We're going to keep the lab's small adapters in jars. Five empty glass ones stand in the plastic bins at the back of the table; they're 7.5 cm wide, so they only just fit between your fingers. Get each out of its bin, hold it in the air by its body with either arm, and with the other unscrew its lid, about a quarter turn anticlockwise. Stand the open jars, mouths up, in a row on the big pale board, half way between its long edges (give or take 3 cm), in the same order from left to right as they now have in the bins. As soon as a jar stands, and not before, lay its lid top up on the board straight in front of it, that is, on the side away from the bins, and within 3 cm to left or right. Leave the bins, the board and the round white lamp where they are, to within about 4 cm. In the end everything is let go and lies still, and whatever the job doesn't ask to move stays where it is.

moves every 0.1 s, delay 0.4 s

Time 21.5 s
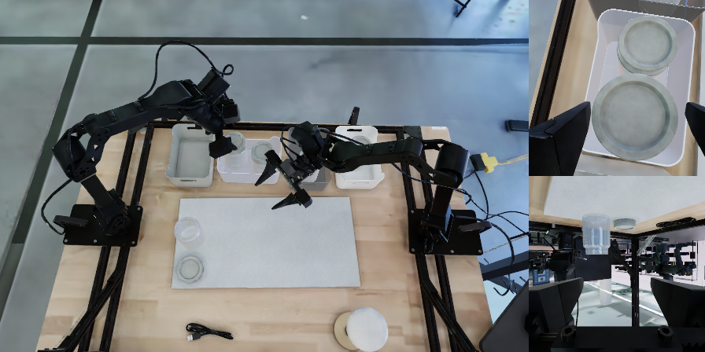C564 R500718339421531447555498416079 L480712383550587507512501401065

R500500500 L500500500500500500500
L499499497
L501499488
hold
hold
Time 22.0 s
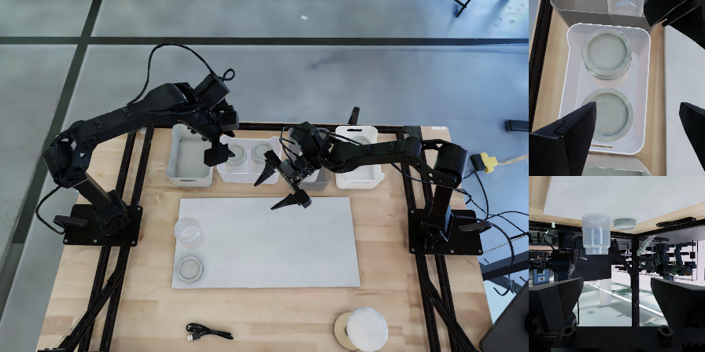C564 R500718339421531447555498417079 L480706374550587504506501400060

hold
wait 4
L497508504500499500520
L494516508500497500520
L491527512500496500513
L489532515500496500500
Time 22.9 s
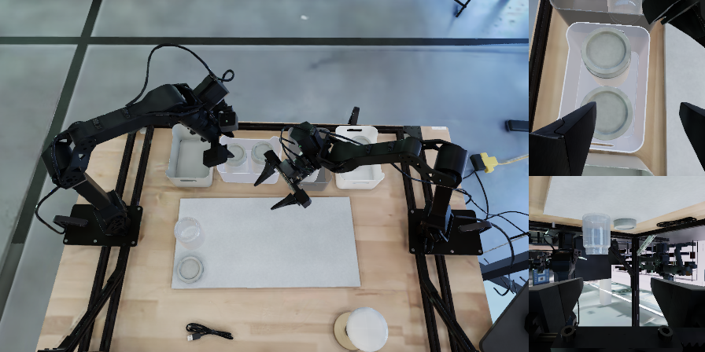C564 R499718339421531447555498417079 L480706372550587503504501400060

L492534515500496500500
L497534512500496500500
L506529507
L511525504
L511519502
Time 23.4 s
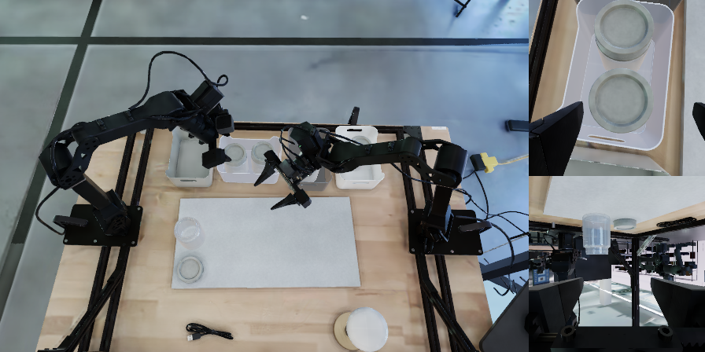C564 R499718339421531447555498417079 L476717377550587506510501401079

L509516501
L506510501
L504506501
L501503501500500500480
L500503500500501500480
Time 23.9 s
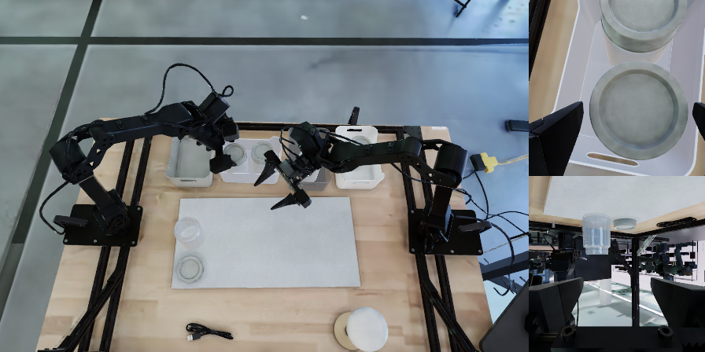C564 R499718339421531447555498417079 L479730380550587507512501401079

L500501500500500500487
L500501500500500500487
L500501499500500500487
hold
hold
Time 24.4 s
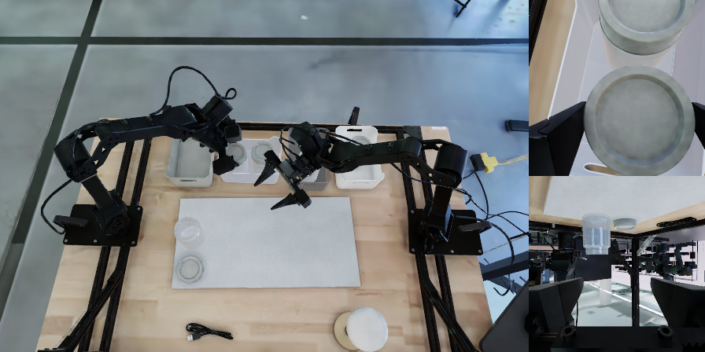C564 R499718339421531447555498417079 L480732380550586507512501401073

L499496500
L499491500
L498476500
L498462500
L498454500
L498452500
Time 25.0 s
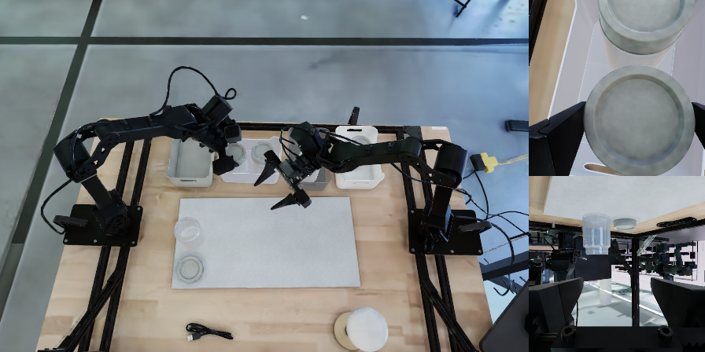C564 R499718339421531447555498417079 L480731380549587507512501401073

L499457494500501499490
L500463488500503499490
R498501500 L501479474500505499490
R496502500 L501490463500507499490
R491505500 L501498449500511499490
